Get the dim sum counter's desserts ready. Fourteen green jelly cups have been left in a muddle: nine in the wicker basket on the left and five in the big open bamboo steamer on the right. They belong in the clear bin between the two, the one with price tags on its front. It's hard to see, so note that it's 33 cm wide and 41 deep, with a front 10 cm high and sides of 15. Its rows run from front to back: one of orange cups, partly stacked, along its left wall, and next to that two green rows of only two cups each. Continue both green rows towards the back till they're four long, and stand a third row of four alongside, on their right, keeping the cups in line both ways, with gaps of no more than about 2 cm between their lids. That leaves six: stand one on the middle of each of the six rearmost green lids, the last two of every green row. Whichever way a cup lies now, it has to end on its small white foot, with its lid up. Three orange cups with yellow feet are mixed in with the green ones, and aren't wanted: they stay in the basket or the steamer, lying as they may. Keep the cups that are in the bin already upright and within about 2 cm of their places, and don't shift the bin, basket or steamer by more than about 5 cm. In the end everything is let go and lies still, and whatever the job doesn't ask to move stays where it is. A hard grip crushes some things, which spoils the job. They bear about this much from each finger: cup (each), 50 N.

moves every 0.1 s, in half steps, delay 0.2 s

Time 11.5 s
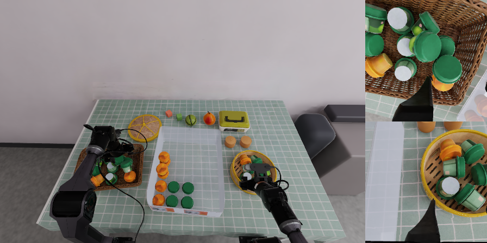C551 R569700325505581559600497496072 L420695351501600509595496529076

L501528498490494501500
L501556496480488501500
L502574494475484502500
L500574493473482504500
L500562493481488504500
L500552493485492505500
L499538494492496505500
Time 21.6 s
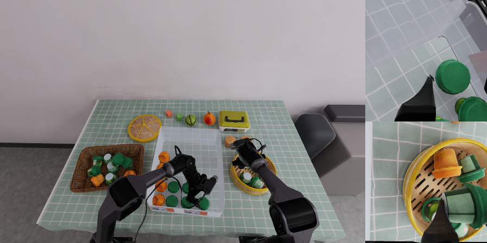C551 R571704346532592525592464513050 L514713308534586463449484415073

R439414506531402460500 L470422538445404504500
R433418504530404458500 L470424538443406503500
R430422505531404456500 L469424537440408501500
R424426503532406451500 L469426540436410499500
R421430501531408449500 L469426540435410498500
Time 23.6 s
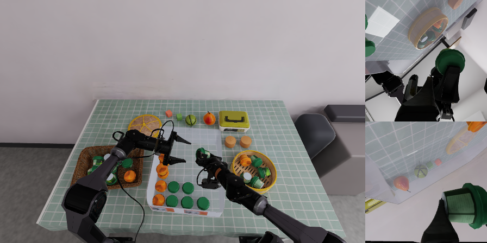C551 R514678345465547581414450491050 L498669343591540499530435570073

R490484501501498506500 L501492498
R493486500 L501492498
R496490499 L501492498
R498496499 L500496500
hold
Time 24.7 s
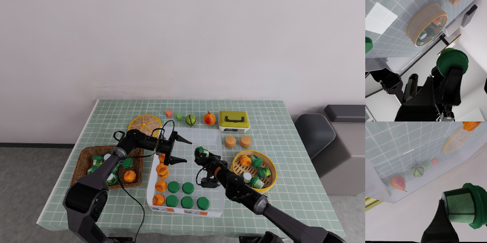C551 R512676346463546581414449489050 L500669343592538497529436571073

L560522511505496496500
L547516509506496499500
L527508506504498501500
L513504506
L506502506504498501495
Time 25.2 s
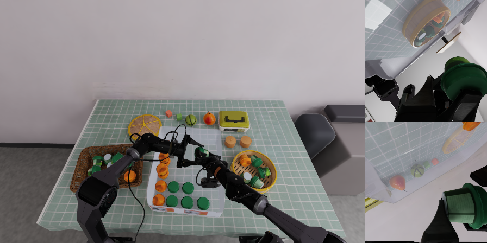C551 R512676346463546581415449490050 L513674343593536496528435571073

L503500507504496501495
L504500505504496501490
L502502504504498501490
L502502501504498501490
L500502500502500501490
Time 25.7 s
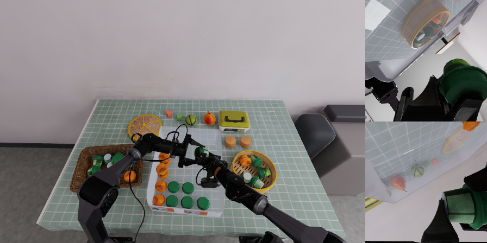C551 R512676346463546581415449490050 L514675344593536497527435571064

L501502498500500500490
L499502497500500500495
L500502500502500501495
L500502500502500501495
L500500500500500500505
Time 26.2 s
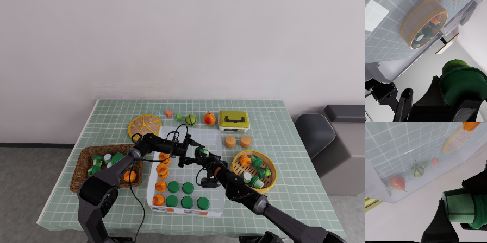C551 R512676346463546581415449490050 L514675344593535498526434570059

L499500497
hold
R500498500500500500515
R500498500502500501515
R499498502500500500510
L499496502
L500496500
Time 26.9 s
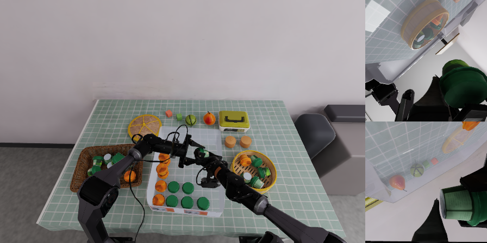C551 R512675345463545581415449489063 L514675344593536498527434570059

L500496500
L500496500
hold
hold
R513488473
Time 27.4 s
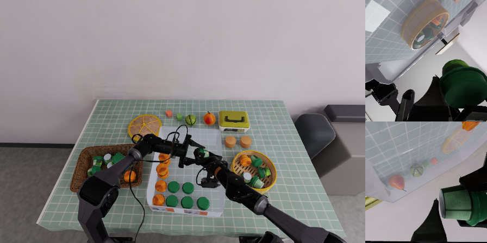C551 R512675345462545581415449489064 L514675344593536498527434570059

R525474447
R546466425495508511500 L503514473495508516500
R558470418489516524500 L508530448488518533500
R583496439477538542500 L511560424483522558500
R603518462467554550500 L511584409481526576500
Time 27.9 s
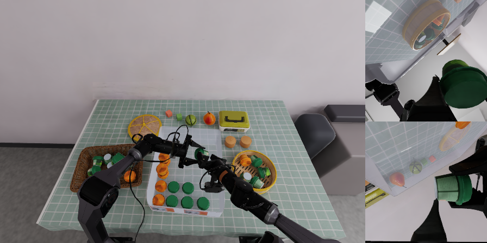C551 R516669338462544581417445490064 L514676342592539496530436570059

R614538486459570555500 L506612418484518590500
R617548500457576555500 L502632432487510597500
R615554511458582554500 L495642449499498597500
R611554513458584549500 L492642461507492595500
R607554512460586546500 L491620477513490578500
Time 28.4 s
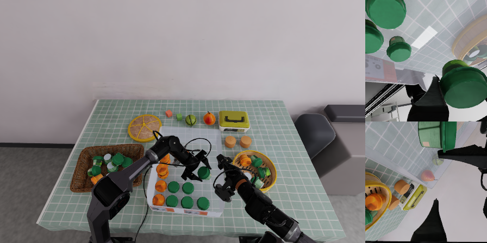C551 R535671332479551584446423533064 L517693326558579480567468567059

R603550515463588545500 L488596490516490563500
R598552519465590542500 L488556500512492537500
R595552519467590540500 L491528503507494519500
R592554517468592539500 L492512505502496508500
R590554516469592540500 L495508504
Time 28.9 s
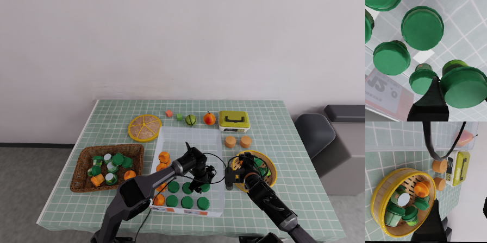C551 R557680335508568573503427568064 L517712321519598488573494568059

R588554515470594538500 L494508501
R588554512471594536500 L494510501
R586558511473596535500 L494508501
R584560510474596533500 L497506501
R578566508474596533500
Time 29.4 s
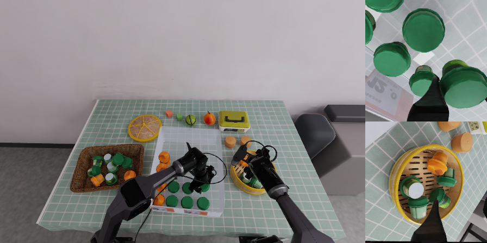C551 R574690340527586544563450559064 L516713321517598489573495569059

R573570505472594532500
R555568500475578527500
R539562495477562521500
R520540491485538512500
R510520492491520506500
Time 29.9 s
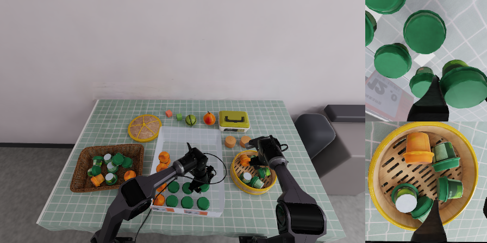C551 R588702342525596511595473515064 L516713321516598489572496569059

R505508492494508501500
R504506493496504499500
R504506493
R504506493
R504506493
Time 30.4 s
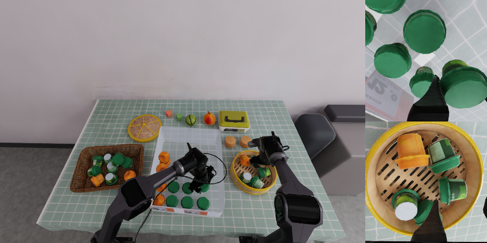C551 R590705342522597506597477505064 L516713321516598489572496569059

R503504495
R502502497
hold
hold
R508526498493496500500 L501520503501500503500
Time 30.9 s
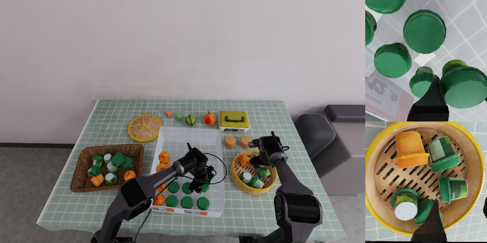C551 R590706342522597504597477504064 L516713321516598489572496569059

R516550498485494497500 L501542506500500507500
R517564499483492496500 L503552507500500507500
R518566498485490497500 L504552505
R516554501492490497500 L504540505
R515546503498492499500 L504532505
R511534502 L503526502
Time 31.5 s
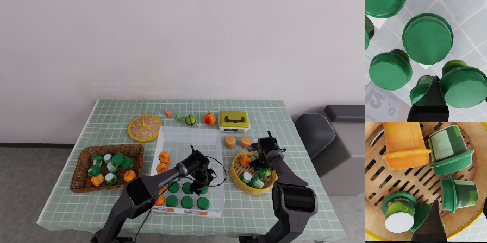C551 R592715341523597495597477508064 L515721321511599487573501569059

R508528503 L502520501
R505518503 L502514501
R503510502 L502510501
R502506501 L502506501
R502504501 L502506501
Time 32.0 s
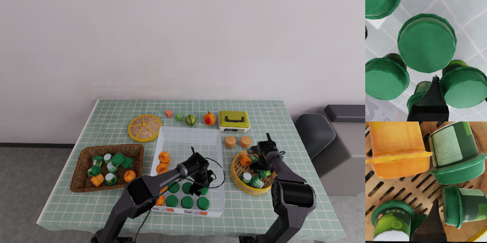C551 R594721341523597495597477509064 L515724321511599488572500569059

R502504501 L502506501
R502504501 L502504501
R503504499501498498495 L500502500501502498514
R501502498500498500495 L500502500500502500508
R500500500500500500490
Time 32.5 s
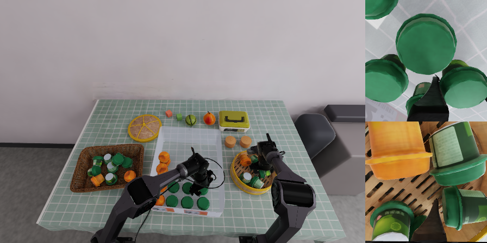C551 R594722341523597495597477510063 L515725322512599488572499569061

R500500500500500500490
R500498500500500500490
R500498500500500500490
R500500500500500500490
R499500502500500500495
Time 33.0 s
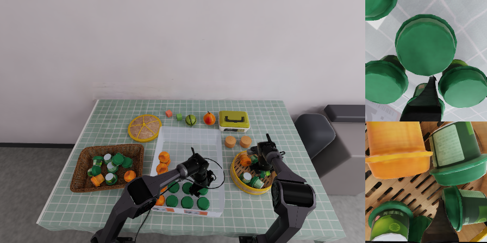C551 R594722341524597495597477510050 L515725322512599488573499569067

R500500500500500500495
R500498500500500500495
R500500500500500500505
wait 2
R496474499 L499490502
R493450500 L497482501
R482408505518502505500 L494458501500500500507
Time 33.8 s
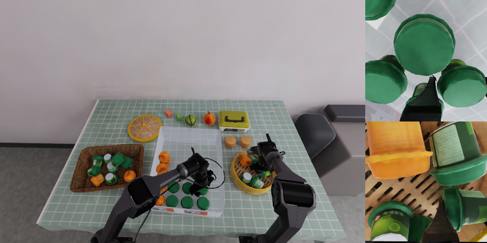C551 R594722341524597495597477510050 L516725322512599489573499569067

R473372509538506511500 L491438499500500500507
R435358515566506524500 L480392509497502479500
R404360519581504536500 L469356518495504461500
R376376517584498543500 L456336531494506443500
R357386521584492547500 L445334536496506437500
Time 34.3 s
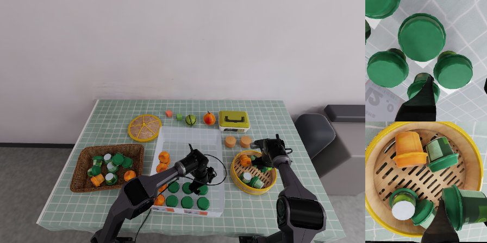C551 R589703342518597515598482504050 L516714323518598489574494567073

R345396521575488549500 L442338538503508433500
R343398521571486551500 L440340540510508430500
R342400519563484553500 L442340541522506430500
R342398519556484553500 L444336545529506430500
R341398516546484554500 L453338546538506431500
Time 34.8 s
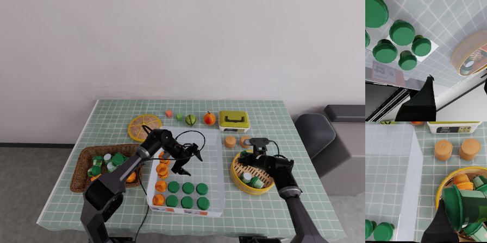C551 R561684345486578561599512507050 L505681334559580491565460565073

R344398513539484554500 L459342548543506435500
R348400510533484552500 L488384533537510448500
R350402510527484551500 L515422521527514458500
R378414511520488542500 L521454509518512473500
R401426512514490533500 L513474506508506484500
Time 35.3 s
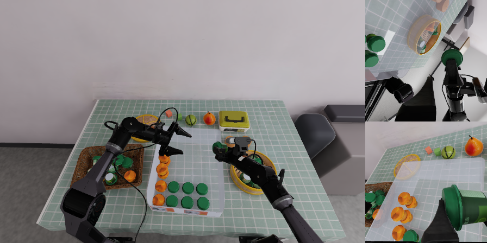C551 R528668347455550574588540526050 L497653344587550503543423548073

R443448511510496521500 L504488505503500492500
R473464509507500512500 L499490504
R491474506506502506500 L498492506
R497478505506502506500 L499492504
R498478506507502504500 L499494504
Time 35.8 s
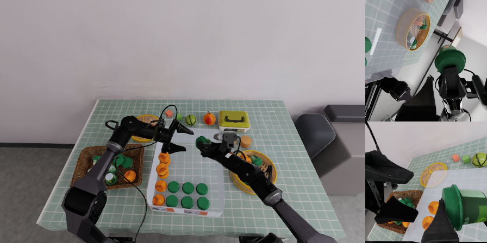C551 R513660348444538573579552533050 L499650345590543501538418542073

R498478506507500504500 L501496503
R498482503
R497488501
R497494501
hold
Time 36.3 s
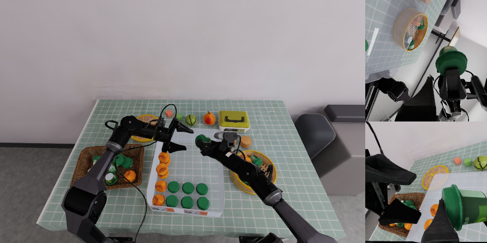C551 R512658349443535574578553534050 L499649345591541502537417542073

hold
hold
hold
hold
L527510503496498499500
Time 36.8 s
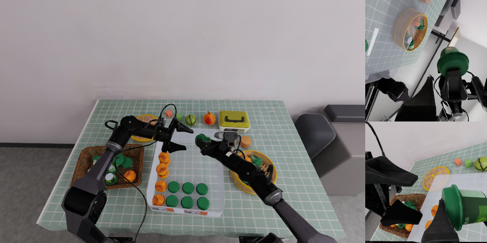C551 R512657349443535575577553535050 L499649346591541502537417542073

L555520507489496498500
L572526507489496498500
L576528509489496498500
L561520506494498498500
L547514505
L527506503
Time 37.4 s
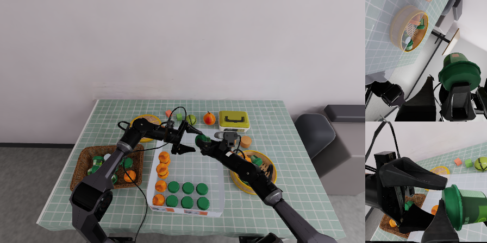C551 R512657349443535575577553535050 L510654346591541502535419546073

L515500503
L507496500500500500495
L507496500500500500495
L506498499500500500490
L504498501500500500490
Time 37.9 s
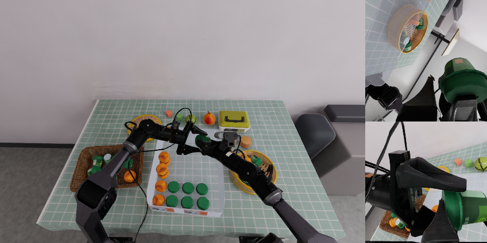C551 R512657349443535575577553535050 L514655347591541502535419547071

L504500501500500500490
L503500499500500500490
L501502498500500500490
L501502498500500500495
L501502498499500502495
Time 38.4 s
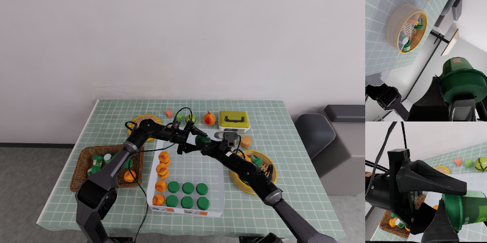C551 R512657349443535575577553535050 L514655347591540503535419547059

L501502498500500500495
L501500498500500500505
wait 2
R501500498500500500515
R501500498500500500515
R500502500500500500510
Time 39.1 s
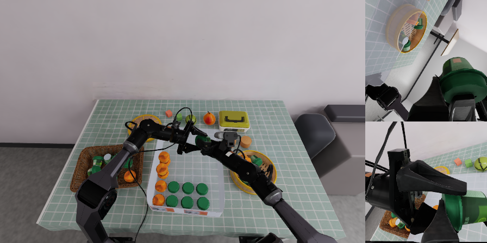C551 R512657349443535575577553535052 L514655347591540503534419547059

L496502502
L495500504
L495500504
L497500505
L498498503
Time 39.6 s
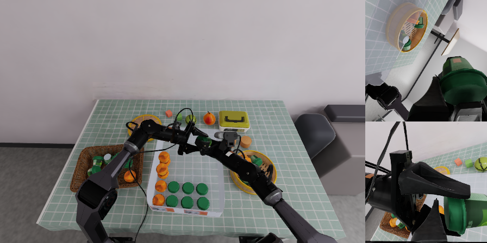C551 R512657349443534575577553535064 L515655346591540502535419547059

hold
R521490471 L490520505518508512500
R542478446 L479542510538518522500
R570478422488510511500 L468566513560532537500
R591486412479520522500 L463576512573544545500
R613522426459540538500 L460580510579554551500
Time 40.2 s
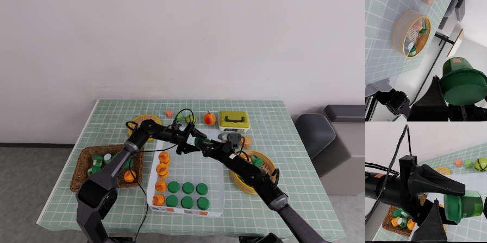C551 R516654344443533575577554534064 L513659348588547503542417536059

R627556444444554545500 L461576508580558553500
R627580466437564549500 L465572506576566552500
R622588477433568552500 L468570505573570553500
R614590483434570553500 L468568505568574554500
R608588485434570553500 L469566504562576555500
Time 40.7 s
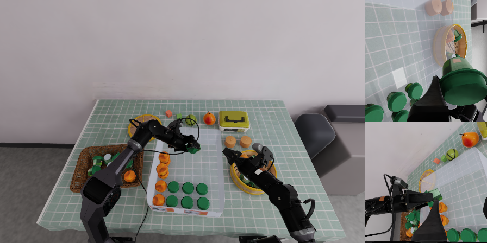C551 R540658333459542581562578491064 L504675351569572505570434473059

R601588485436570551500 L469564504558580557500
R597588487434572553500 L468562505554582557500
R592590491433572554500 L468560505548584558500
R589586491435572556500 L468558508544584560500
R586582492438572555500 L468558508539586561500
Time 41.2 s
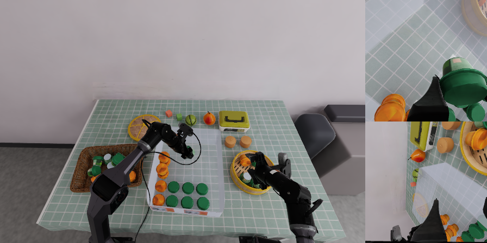C551 R561674332479565573512576436064 L498689353542590509555482418059

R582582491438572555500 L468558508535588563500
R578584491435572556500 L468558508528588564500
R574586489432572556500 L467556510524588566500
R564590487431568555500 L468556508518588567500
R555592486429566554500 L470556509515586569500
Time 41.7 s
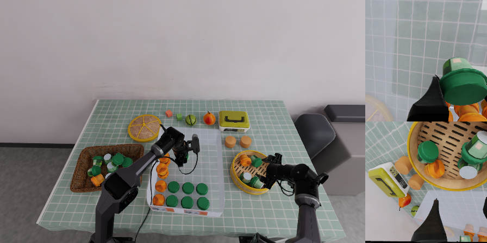C551 R579690332482585549451536421064 L492702355510598516497517401059

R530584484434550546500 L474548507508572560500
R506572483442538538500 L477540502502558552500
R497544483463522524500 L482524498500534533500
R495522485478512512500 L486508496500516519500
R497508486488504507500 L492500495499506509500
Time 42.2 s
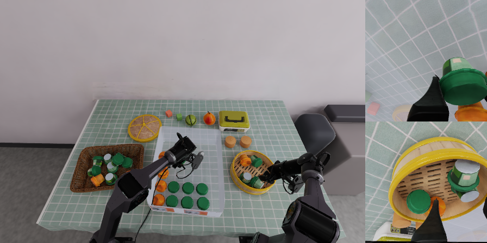C551 R587706332468592521421486441064 L489712357485595526442513419059

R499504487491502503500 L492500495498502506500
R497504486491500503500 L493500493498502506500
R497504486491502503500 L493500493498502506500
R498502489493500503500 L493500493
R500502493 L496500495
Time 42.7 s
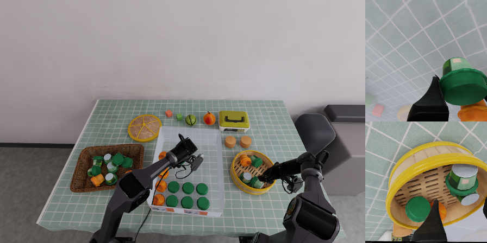C551 R587708331466592518420481444064 L488713357482595527439510422059

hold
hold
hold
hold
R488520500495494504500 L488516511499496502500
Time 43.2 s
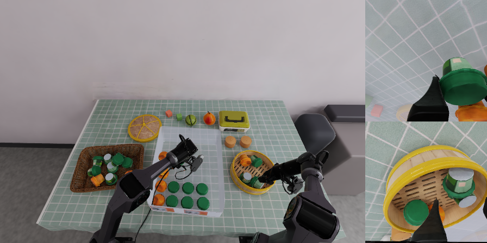C551 R586708330465592516420479444064 L487713357480595526438508422059

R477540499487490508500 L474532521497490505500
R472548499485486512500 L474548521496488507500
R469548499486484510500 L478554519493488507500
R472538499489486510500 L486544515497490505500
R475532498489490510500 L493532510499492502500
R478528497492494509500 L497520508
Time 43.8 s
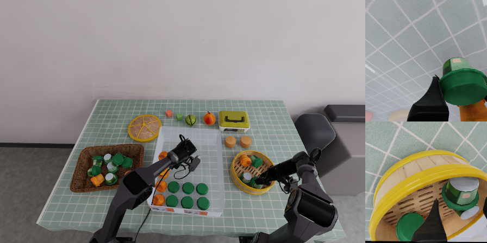C551 R583715330459591506424469443064 L483721359475594522440502420059

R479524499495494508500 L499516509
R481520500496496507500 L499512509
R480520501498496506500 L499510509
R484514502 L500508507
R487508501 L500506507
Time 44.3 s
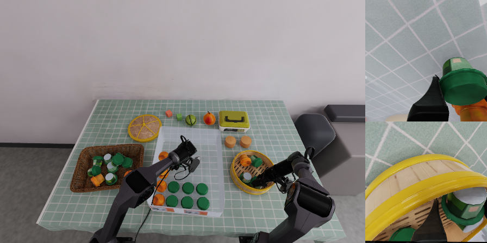C551 R581721329455589499428462442064 L482724358473594520442500419059

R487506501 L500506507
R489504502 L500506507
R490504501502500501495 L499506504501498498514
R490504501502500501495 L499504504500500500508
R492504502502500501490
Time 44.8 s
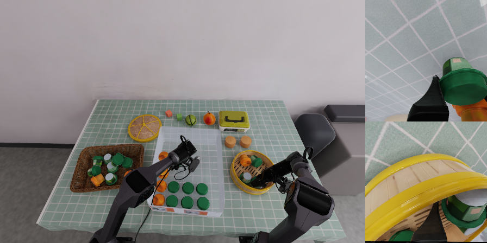C551 R580722329454589498429462441063 L482724359473594520443501418061

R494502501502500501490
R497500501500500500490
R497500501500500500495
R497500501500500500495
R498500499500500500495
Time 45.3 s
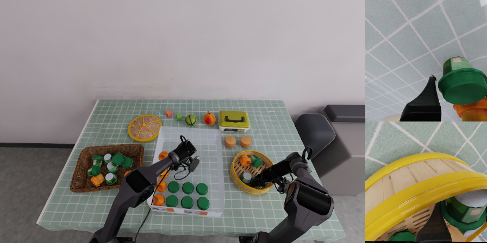C551 R579722329454589498429462441058 L482725359473594520443501418067

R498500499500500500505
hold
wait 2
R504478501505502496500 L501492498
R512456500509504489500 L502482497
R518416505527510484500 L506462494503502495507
